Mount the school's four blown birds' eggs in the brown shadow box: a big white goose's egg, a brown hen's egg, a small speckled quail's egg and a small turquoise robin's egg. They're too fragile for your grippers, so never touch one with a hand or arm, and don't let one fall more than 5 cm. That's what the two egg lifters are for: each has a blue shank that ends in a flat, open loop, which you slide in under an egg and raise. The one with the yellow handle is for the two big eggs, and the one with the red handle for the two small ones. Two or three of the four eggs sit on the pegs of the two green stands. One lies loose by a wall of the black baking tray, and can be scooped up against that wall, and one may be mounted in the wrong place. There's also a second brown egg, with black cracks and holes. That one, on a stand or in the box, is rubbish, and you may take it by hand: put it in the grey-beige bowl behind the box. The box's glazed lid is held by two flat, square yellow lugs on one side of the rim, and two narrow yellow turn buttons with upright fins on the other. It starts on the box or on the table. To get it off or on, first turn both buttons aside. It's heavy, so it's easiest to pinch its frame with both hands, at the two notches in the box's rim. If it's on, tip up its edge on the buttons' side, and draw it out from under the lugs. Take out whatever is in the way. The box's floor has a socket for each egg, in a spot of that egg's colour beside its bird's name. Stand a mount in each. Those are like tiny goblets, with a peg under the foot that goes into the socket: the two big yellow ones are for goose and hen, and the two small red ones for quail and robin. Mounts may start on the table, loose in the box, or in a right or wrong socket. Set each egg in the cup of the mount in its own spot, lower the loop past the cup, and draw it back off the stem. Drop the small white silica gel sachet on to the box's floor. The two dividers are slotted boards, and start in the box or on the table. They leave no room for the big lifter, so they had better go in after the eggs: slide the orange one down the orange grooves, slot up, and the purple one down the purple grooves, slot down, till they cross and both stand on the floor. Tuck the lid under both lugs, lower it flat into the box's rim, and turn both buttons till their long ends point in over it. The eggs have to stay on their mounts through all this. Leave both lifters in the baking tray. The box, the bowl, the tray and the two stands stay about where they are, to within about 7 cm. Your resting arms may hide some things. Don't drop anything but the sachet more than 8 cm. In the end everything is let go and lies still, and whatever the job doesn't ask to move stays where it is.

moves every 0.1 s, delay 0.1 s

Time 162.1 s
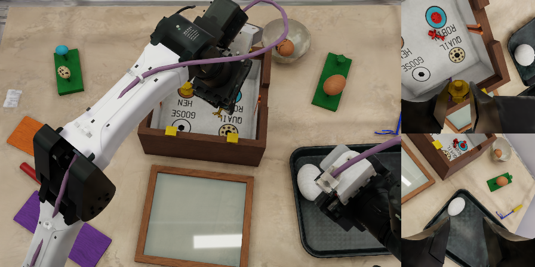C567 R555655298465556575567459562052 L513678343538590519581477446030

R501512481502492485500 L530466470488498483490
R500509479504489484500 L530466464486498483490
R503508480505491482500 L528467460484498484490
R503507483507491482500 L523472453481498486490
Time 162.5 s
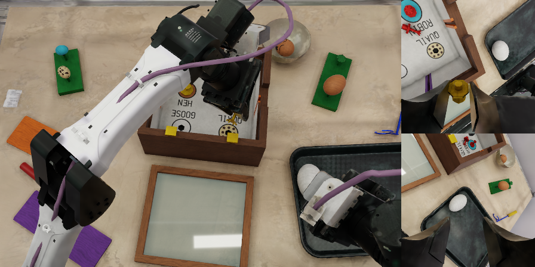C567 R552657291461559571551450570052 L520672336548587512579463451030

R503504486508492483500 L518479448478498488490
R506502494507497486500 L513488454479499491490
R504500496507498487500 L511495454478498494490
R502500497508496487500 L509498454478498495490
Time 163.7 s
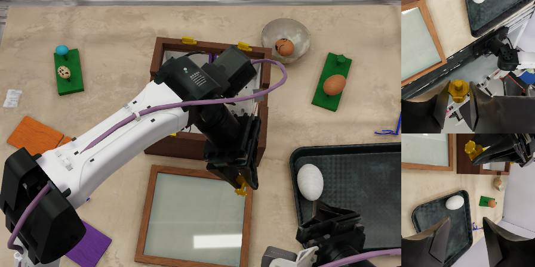C567 R543659281458563565502429570052 L520672299551582472582444485030

R478499499511486486500 L500501471485497500490
R470499497511483485500 L502499480489498499490
R466499497511481485500 L504497486491499498490
R474498498509486490500 L506495492494500497490
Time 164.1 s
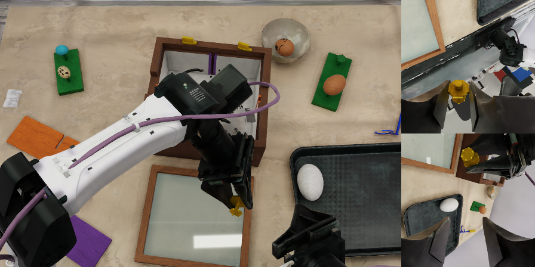C567 R537661280459565564482425564053 L518674292548580465584446494030

R475498497508486491500 L506496494495500497490
R476498495507487492500 L505496494495500497490
R477498495506488493500 L505496494495500497490
R478499495505489493500 L505497495496500497490
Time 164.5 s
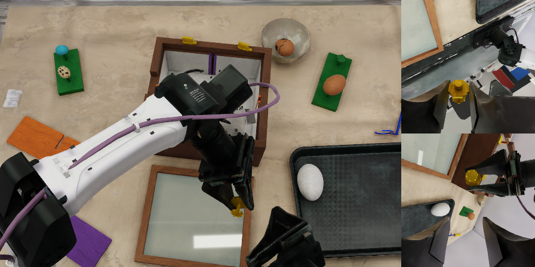C567 R529661279459565563465424555053 L519673291549579464584446495030

R485500496504492495500 L503499496497501498490
R487499496503493496500 L502500498
R488499496502493497500
R488500495502494496500 L500502500
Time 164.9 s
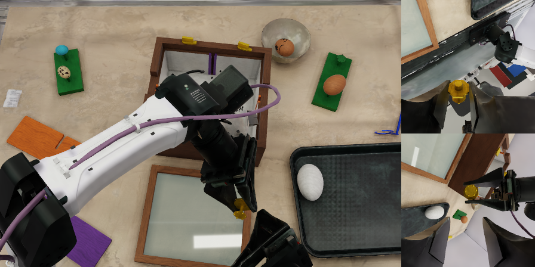C567 R525662278458566563457425550053 L520672290551577462582443497030

R488500495502494496500 L500503500
R489501495502494496500 L500503501
R490501495502494497500 L500502501
R493500496502495498500 L500502501
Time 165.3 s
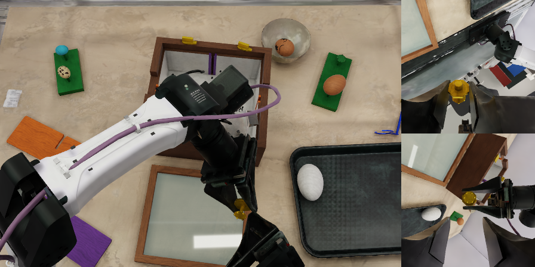C567 R522662278458566562453426547053 L520672290551577461582443497030

R495500497501496499500 L500502501
R497500498501497499500 L500502501
R498500498 L500502501
R499500498 L500502501
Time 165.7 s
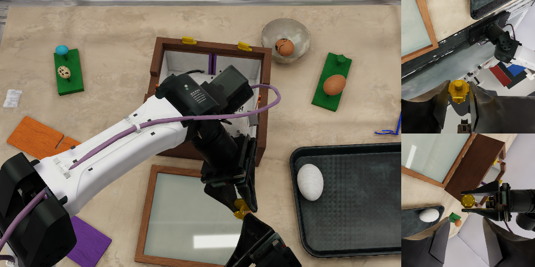C567 R521662277457566562451426545053 L520672290551577461582443497030

R499500498 L500502501
R499500498 L500502501
hold
hold
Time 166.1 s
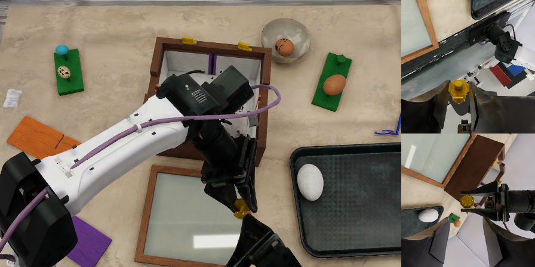C567 R520662277456566561450426544053 L520673290551577461582443497030

hold
hold
hold
hold
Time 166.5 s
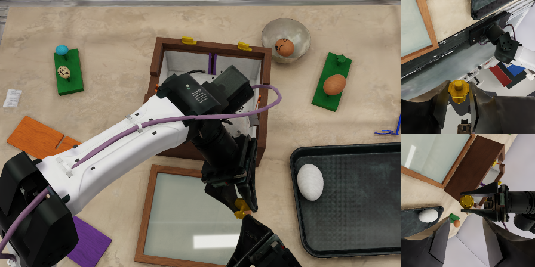C567 R520662277456566561450426544053 L520673290551577461582444497030

hold
R499503503500501500500
R497505506500502500500
R496507509
R496510510500503499500
R496512511
R496514510
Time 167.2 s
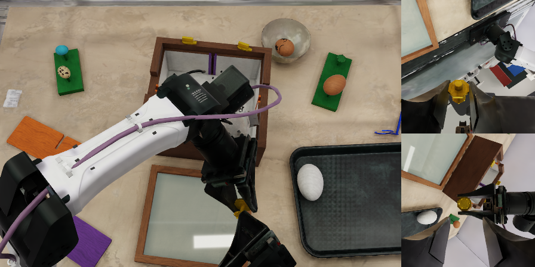C567 R518662278456565562451425545053 L520673290551577461582444497030

R497516510500502498500
R498517509
R499516506500501497500
R500516506
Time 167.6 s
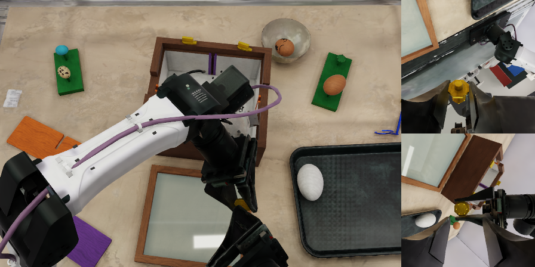C567 R516663281457565563453424545053 L520673290551577461582444497030

R500516507
R501516507
R501517508499501497500
R500517507
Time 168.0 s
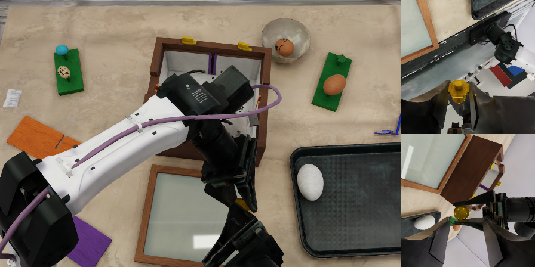C567 R515665282457565563453424545053 L520673290551577461583444496030

R501517506
R502515504
R504513503
R505512503
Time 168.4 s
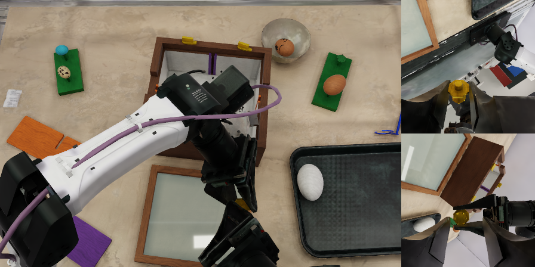C567 R514666283457565563453425546053 L520673290551577461583444496030

R506512503
R506512502
R505509501
R503505501
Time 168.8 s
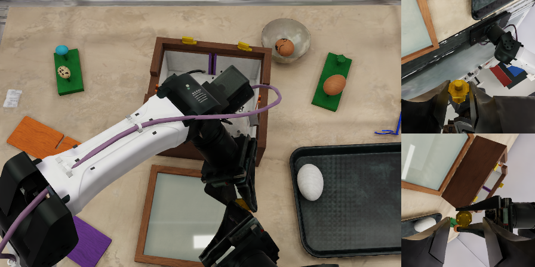C567 R515668284458566563451426546053 L520673290551577461583444496030

R501502501
hold
hold
hold
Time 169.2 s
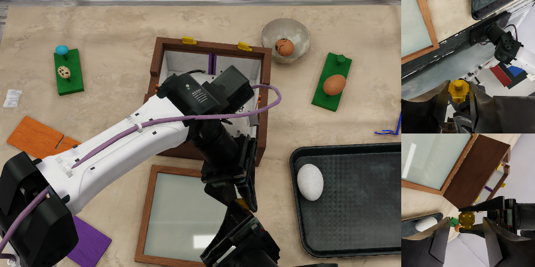C567 R515669284459566563451426546053 L520673290551577461583444496030

hold
R500499500501500500460
R500499500501500500460
R500499500501500500471
R501499500500500500492
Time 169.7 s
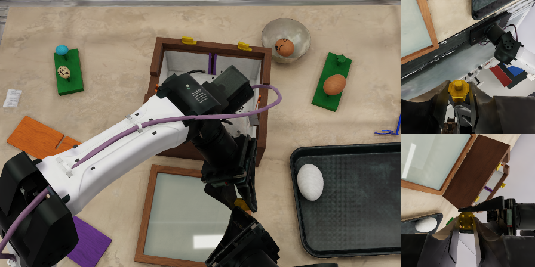C567 R515669284459566563451426546022 L520673290551577461583444496030

R501499501500500500492
R501499501500500500492
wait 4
L500500500500499500519
L500500500500499500519
L500500499500500500517
